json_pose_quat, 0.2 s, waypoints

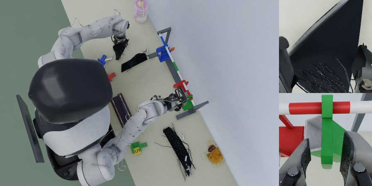R 517 -102 279, 91 0 -42, -2 -100 -4, 35. L 369 491 17, -1 0 -100, 70 -71 0, 65. Camera 193 -221 1330, 11 23 -97, 92 -40 1
{"right": {"position": [0.517, -0.102, 0.279], "rotation": [0.009, -0.843, 0.018, -0.538], "gripper": 0.035}, "left": {"position": [0.369, 0.491, 0.017], "rotation": [0.001, -0.925, -0.380, 0.003], "gripper": 0.065}}

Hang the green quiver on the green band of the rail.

{"right": {"position": [0.518, -0.102, 0.282], "rotation": [0.010, -0.843, 0.018, -0.538], "gripper": 0.000}, "left": {"position": [0.370, 0.490, 0.012], "rotation": [0.000, -0.926, -0.378, 0.003], "gripper": 0.063}}
